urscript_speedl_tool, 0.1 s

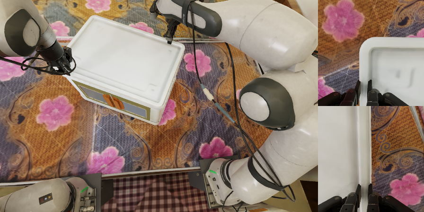R 95 590 592, 0 100 -1, 35 1 94, 16. L -350 586 385, 0 100 0, 35 0 94, 16. Camera 925, 6 93 37, 100 -7 0

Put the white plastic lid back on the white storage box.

speedl(in_tool([-0.002, 0.003, 0.027, 0.00, 0.00, 0.00]), a=5) # right
rq_move(255) # right
speedl(in_tool([-0.006, 0.000, 0.025, 0.00, 0.00, 0.00]), a=5) # left
rq_move(255) # left
